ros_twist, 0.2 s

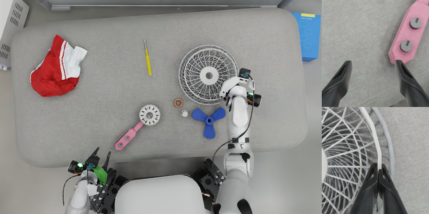R 371 -301 80, 56 -23 -80, -36 -93 2, 3. L 176 190 58, 70 -38 -61, -46 -89 3, 41. Camera 259 -16 1167, 5 -1 -100, -12 -99 1

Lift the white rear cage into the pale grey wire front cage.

right_twist: {linear: {x: 0.002, y: -0.003, z: -0.066}, angular: {x: 0.00, y: 0.00, z: 0.00}}
right_gripper: {position: 0.000}
left_twist: {linear: {x: 0.000, y: 0.000, z: 0.000}, angular: {x: 0.00, y: 0.00, z: 0.00}}
left_gripper: {position: 0.041}
